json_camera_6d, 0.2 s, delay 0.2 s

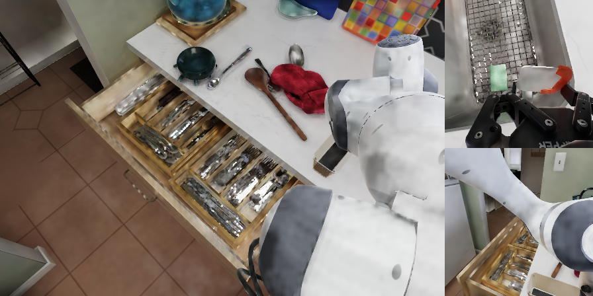R 440 44 765, 34 71 62, -80 56 -21, 79. Camera 952, -2 -49 -87
{"arm": {"position": [0.440, 0.044, 0.765], "rotation": [0.497, 0.428, -0.754, -0.800, 0.563, -0.208], "gripper": 0.079}}

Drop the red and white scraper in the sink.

{"arm": {"position": [0.451, 0.040, 0.772], "rotation": [0.483, 0.420, -0.768, -0.793, 0.583, -0.180], "gripper": 0.088}}
